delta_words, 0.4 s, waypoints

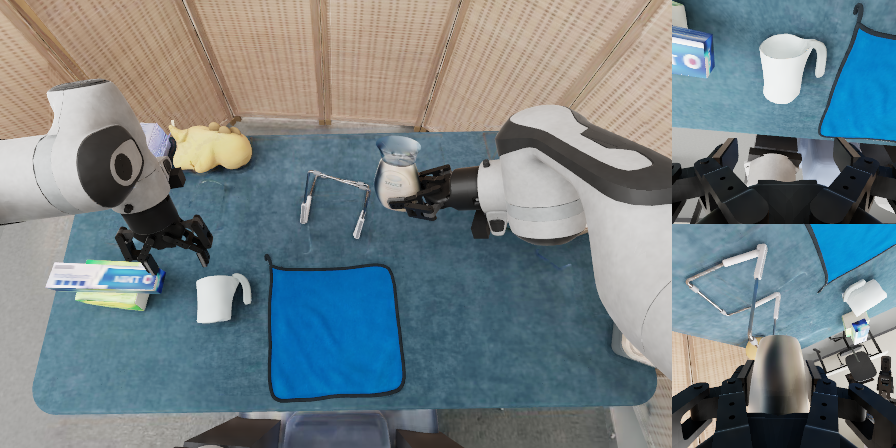R 115 638 311, -81 55 19, -42 -32 -85, 41. L -297 638 170, 9 88 -47, 99 -1 16, 85. Camera 866, -2 93 36, 100 2 0

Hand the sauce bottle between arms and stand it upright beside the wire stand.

R right 49 down 58 away 44 tipaway 15 ccw 1 close 39 L left 1 down 40 away 6 tipnear 2
